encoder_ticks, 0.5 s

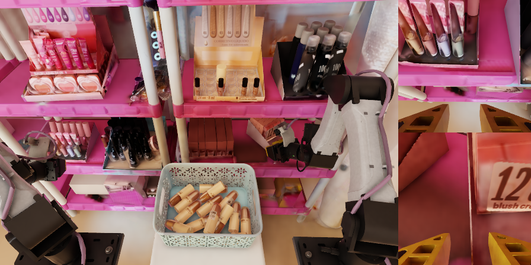R joints -7 155 56 57 -37 -25, 441 -242 41, 66 53 -53, 60 -80 -6, 33. L joints 50 131 36 41 36 38, 304 504 105, 76 0 -65, 0 -100 0, 26. Camera -168 -4 740, 70 4 -71, 3 -100 -3
1972,3814,2686,2699,1622,1765,33,2617,3533,2461,2518,2453,2477,26

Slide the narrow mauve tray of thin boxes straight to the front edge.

1974,3825,2696,2703,1635,1773,34,2617,3533,2461,2518,2453,2477,26
